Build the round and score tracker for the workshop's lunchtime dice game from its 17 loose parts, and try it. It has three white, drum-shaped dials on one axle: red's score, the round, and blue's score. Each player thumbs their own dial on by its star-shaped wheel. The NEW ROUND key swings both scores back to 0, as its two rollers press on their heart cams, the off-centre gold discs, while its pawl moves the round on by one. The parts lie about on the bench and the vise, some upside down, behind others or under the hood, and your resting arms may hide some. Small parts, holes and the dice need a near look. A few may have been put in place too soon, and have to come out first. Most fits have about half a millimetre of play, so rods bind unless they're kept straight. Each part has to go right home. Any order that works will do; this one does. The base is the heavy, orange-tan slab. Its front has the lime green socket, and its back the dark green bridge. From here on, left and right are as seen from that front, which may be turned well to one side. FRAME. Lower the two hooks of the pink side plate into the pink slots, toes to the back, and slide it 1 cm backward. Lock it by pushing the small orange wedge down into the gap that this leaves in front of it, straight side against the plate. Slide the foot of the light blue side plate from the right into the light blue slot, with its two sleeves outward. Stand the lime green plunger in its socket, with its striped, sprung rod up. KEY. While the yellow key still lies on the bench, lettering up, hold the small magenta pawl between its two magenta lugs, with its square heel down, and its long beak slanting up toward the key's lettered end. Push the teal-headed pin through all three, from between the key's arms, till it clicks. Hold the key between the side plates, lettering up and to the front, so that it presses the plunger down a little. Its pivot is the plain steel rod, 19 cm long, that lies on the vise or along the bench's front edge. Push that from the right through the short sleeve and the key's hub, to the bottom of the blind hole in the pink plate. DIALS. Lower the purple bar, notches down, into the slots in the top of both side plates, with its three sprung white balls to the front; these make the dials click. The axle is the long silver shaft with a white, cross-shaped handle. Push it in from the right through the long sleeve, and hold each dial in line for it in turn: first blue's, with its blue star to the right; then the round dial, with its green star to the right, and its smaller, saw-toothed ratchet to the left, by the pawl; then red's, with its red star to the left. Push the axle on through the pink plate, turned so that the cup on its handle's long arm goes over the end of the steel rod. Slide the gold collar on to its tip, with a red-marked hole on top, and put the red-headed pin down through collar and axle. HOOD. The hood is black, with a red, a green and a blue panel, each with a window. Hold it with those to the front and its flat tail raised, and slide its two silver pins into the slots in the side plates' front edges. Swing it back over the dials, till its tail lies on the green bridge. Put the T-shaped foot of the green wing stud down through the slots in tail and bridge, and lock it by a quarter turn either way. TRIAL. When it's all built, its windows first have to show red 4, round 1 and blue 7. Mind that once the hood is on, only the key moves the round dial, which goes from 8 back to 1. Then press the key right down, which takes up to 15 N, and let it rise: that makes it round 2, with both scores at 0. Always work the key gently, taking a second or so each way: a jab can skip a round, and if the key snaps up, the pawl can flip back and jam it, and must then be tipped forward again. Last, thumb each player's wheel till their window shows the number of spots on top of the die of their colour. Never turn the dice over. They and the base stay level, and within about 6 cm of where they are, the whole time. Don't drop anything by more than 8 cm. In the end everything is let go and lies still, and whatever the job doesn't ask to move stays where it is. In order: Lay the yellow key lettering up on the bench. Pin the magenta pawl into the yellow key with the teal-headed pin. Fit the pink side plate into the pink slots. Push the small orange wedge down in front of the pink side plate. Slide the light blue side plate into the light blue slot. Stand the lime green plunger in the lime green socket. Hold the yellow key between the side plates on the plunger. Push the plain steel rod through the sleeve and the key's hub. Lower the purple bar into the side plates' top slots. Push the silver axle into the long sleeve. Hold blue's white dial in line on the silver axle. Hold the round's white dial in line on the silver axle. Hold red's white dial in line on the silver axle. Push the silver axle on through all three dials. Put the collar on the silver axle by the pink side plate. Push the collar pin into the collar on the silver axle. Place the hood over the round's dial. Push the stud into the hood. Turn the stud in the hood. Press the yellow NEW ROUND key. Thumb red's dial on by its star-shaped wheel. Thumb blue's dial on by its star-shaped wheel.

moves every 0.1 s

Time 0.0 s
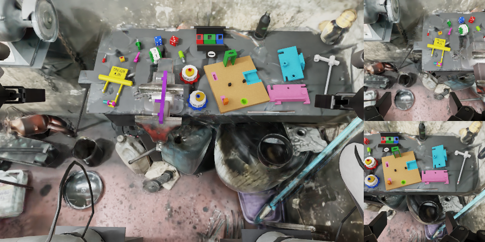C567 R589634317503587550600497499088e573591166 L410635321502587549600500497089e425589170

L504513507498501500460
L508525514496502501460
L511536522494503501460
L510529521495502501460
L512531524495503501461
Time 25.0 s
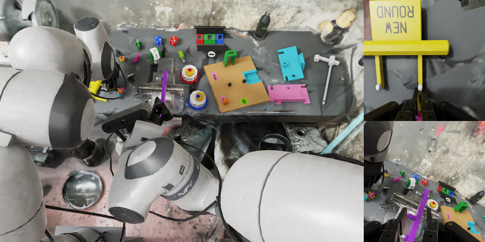C567 R478668333505543590589457515033e560564236 L432733381499600500528500596006e438590290

R466507507506496497500 L499503498
R465511506506496497500 L499503498
R463512507506496497500 L499503498
R459513507506495497500 L499503498
R467511506505496498500 L499503498
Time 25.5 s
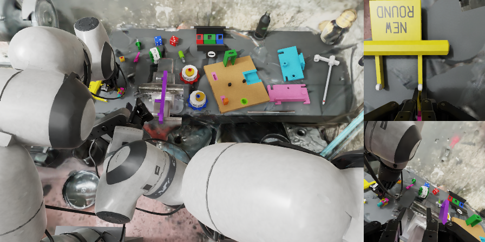C567 R463674335498539592586454521033e549568242 L432733381499600500528500596006e438590290

R466514506505497498500 L499503498
R465516506505496497500 L499503498
R460518506506496497500 L499503498
R468514505505497498500 L499503498
R468517505505497498500 L499503498
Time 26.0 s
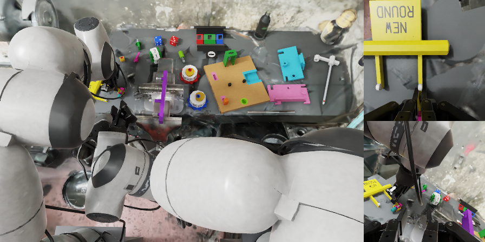C567 R451681336493536593583451525033e538574248 L432733381499600500528500596006e438590290

R467520506505497498500 L499503498
R463523506505497498500 L499503498
R470518505504498498500 L499503498
R470521506504499499500 L499503498
R470523507504500499500 L499503498
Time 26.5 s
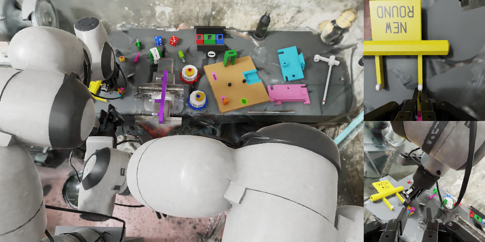C567 R439690337489533594581448528033e528582252 L432733381499600500528500596006e438590290

R467527508504500500500 L499503498
R473522507504500500500 L499503498
R476526510503502502500 L499503498
R478528514502505504500 L499503498
R477532517502506505500 L499503498
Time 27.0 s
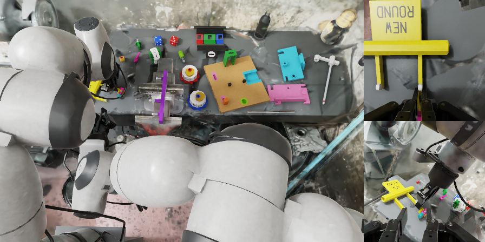C567 R430701339488532594582450528033e519592256 L432733381499600500528500596006e438590290

R481525514502506504500 L499503498
R487527519500510507500 L499503498
R492529523499515511500 L499503498
R496522520498514510500 L499503498
R502521523497517511500 L499503498
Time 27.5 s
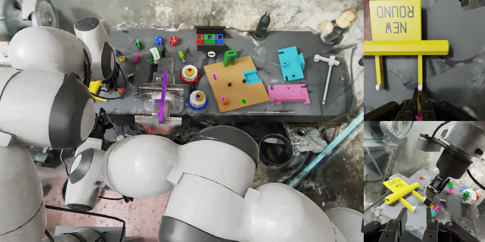C567 R426712345494532594589459520033e512604261 L432733381499600500528500596006e438590290

R507520524496520513500 L499503498
R512518526495522515500 L499503498
R513517525494523516500 L499503498
R515516523494523516500 L499503498
R515513519494522515500 L499503498
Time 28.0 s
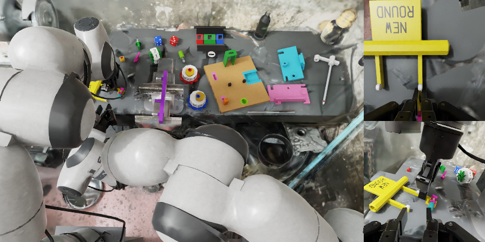C567 R429719354509538592598478500033e510613265 L432733381499600500528500596006e438590290

R512509513495518511500 L499503498
R511507510496516510500 L499503498
R510506507496515509500 L499503498
R511506506496514508500 L499503498
R510505504496512506500 L499503498
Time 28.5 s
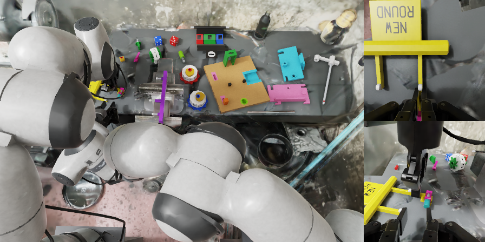C567 R432722359517544588599491486033e510617268 L432733381499600500528500596006e438590290

R510504504496512506500 L499503498
R510504504496512506500 L499503498
R511504504496513506500 L499503498
R510504503496512505500 L499503498
R508503501497509503500 L499503498
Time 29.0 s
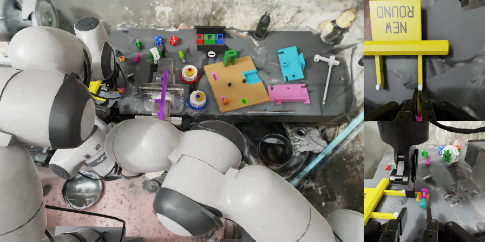C567 R433723361521548585597498477033e510619270 L432733381499600500528500596006e438590290

R507501499498507501500 L499503498
R506500498498505500500 L499503498
R506500497498505500500 L499503498
R506499497498505500500 L499503498
R505499498498504499500 L499503498
